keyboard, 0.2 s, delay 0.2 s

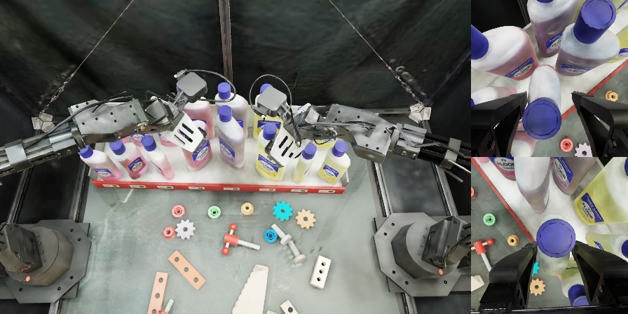R 82 682 366, -39 87 29, 59 -1 81, 43. L -114 670 395, 33 87 37, 75 0 -66, 53. Camera 875, -1 90 44, 100 2 0

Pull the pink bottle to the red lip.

R> x43 L> f1
